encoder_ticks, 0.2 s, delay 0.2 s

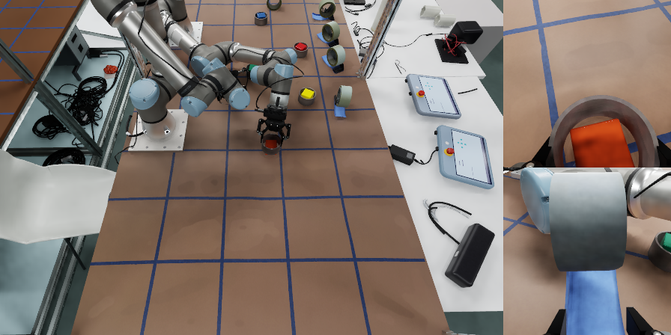R joints 60 -90 134 -92 -56 204, 323 -228 110, -20 77 -61, 94 32 10, 54. L joints -134 -193 32 -87 58 54, 511 -491 50, -15 -60 -79, -97 24 0, 80. Camera 430 -1154 989, -1 50 -86, 100 0 -1
2732,1028,3571,1001,1416,4374,54,528,-143,2410,1053,2706,2668,80

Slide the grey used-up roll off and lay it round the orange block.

2732,1028,3571,1001,1416,4374,13,528,-164,2414,1070,2706,2668,40
